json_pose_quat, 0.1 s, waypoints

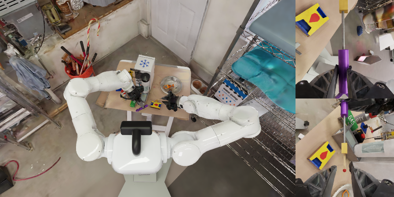R 381 -139 133, 41 62 -67, 62 35 70, 20. L 330 -1 119, -47 -50 -73, -66 -35 67, 16. Camera -152 -43 1199, 45 0 -89, 2 -100 0
{"right": {"position": [0.381, -0.139, 0.133], "rotation": [0.050, 0.399, 0.821, 0.405], "gripper": 0.020}, "left": {"position": [0.330, -0.001, 0.119], "rotation": [0.358, 0.817, -0.443, -0.091], "gripper": 0.016}}

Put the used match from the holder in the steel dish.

{"right": {"position": [0.391, -0.126, 0.120], "rotation": [0.052, 0.401, 0.821, 0.402], "gripper": 0.019}, "left": {"position": [0.330, 0.000, 0.118], "rotation": [0.354, 0.818, -0.444, -0.091], "gripper": 0.000}}
